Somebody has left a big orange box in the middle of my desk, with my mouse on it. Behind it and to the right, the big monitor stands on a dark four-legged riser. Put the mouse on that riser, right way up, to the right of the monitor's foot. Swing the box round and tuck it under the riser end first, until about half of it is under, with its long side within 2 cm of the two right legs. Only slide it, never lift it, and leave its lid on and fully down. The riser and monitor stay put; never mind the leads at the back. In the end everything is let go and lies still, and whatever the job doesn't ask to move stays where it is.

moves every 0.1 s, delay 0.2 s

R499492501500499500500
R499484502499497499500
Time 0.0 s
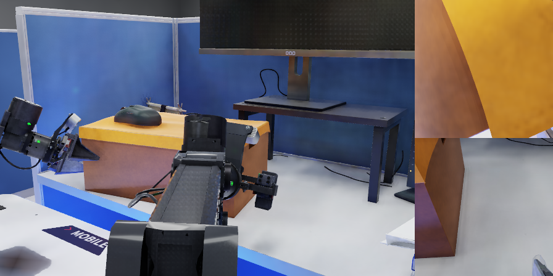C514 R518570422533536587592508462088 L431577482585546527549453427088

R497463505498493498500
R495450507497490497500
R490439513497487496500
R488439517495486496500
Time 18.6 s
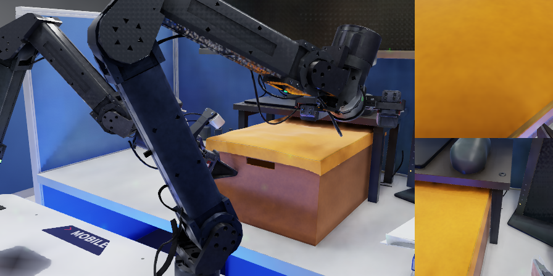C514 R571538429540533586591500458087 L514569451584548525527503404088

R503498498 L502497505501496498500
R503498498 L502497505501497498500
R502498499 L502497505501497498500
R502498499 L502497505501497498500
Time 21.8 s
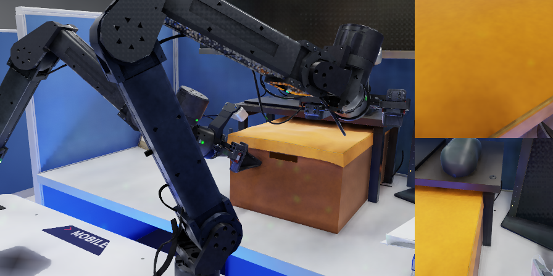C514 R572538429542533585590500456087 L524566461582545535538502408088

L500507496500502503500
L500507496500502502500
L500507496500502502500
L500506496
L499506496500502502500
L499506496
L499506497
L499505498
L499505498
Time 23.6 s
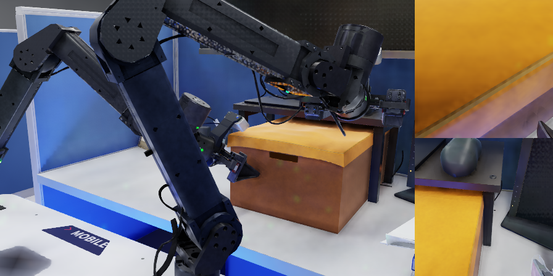C514 R572538429542533585590500456087 L523572460580550533535504406088

L502489501500499496500
L502492501
L501496500
L500498499
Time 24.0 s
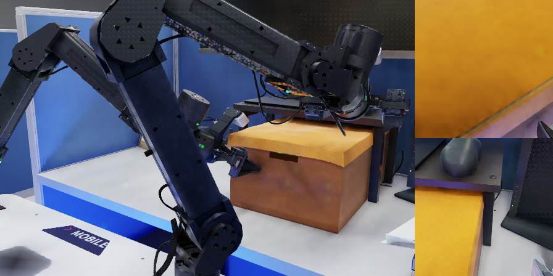C514 R572538429542533585590500456087 L524569461582547534537503407088

hold
hold
hold
hold
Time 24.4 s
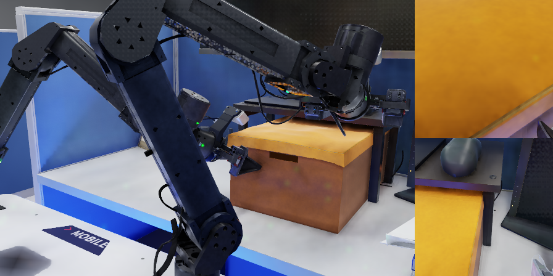C514 R572538429542533585590500456087 L524568461582546534537503407088

L492500497
L484499495
L469491492
L457485491
L457477491
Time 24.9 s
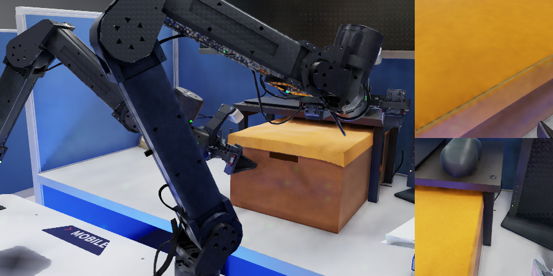C514 R572538429542533585590500456087 L519566458583546532535503406088

L461478491500498502500
L471488496501497504500
L479496500501497504500
L488505504501497504500
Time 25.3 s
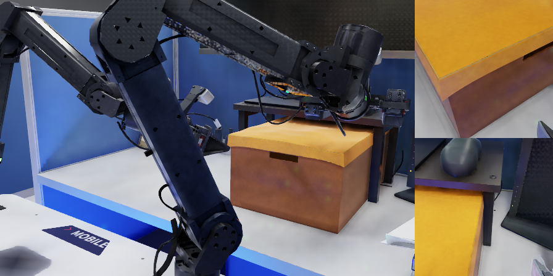C514 R572538429542533585590500456087 L505554452584543531534501406088

L494508506501497504500
L496509505501498503500
L497508505501498503500
L497507505501498503500
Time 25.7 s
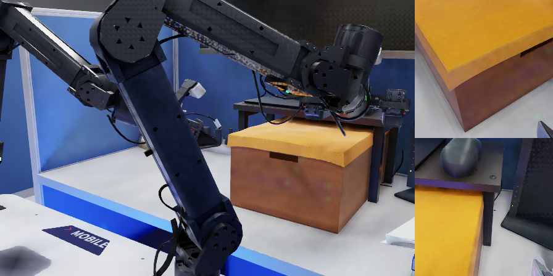C514 R572538429542533585590500456087 L503553452584544532534502406088

L498507505501498502500
L498505504
L499504504
L499504502
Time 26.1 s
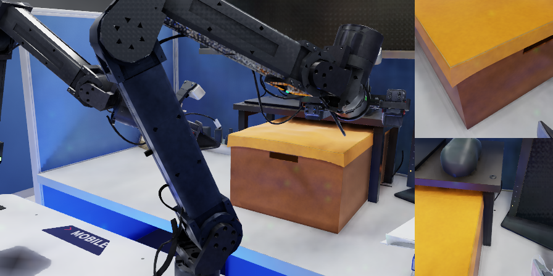C514 R572538429542533585590500456087 L503554452583545533535503406088

L499504501
L500503500
hold
hold
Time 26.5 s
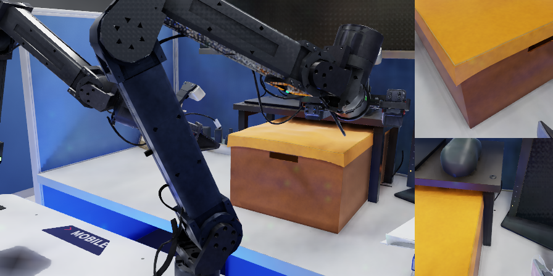C514 R572538429542533585590500456087 L502555453582546534536504407088

hold
hold
hold
hold
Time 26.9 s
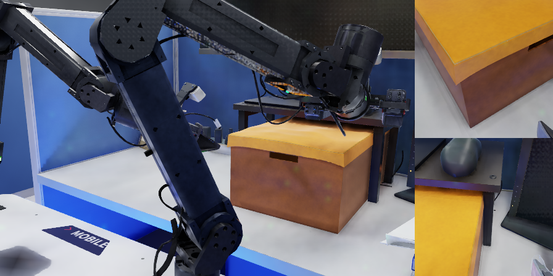C514 R572538429542533585590500456087 L502555453582546534536504407088

hold
hold
hold
hold
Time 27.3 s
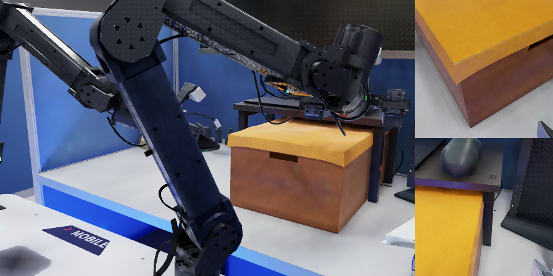C514 R572538429542533585590500456087 L502555453582546534536504407088

hold
hold
hold
hold
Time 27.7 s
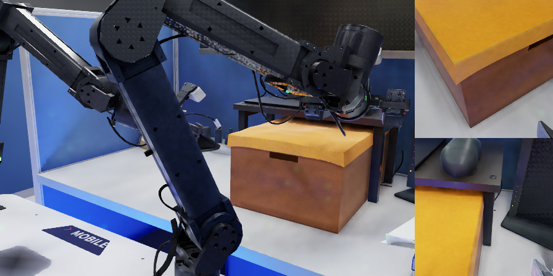C514 R572538429542533585590500456087 L502555453582546534536504407088

done
